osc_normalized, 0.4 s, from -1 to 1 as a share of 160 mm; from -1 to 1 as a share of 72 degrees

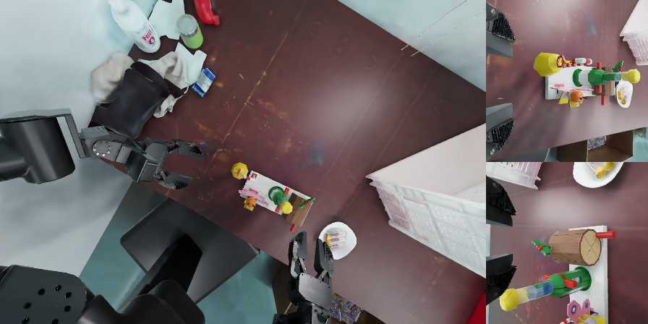R 397 -78 219, 57 26 -78, -42 91 0, 35. L 265 270 171, 33 -64 -69, -90 -44 -2, 58. Camera 406 224 778, -4 -4 -100, 77 -63 0

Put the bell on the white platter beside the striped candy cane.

done
